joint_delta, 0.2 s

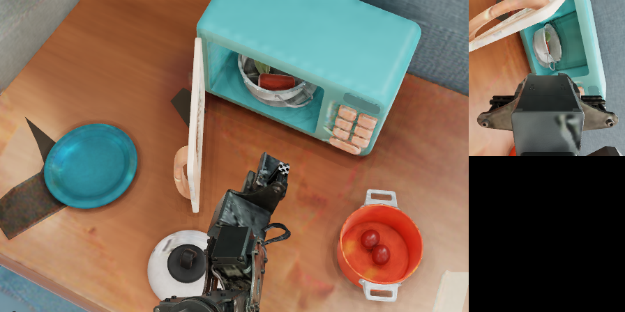R joints -11 5 54 -38 -43 -51, 342 3 90, 89 25 -38, 43 -24 87, 24. Camera 82 -108 768, 36 20 -91, 49 -87 0

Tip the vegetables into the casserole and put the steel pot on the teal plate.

R480625427498374309499
